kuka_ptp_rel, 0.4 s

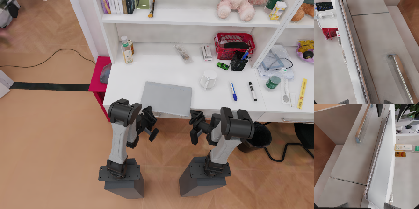R joints -11 101 8 54 -50 -116, 311 -179 14, 64 65 -40, 35 22 91, 63. L joints -21 123 14 86 18 105, 347 84 16, 72 -59 -37, -20 34 -92, 62. Camera -170 47 959, 51 -2 -86, -3 -100 0

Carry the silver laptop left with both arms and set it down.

R: PTP_REL {A1 1.64, A2 12.91, A3 2.57, A4 16.76, A5 -2.33, A6 -0.14}
R: GRIP(62.0)
L: PTP_REL {A1 2.24, A2 2.79, A3 3.16, A4 0.66, A5 5.97, A6 0.89}
L: GRIP(61.5)
